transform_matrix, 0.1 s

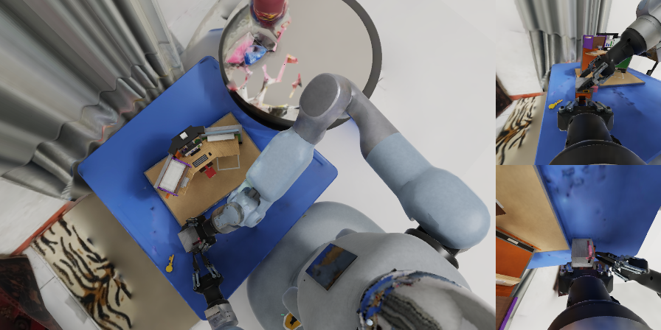R 371 212 72, 24 66 -71, -94 33 -1, 64. L 318 222 49, 81 -29 -50, -33 -94 1, 21. Camera 267 52 1304, 10 -11 -99, -73 -69 0
right matrix: -0.233 -0.942 0.240 0.371 -0.670 0.334 0.663 0.212 -0.705 -0.007 -0.710 0.072; gripper: 0.064
left matrix: 0.477 -0.330 0.815 0.318 -0.157 -0.944 -0.290 0.222 0.865 0.011 -0.502 0.049; gripper: 0.021

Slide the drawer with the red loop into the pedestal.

right matrix: -0.234 -0.944 0.232 0.369 -0.671 0.330 0.664 0.212 -0.703 -0.001 -0.711 0.072; gripper: 0.023
left matrix: 0.468 -0.330 0.820 0.321 -0.152 -0.944 -0.293 0.221 0.871 0.013 -0.492 0.051; gripper: 0.000
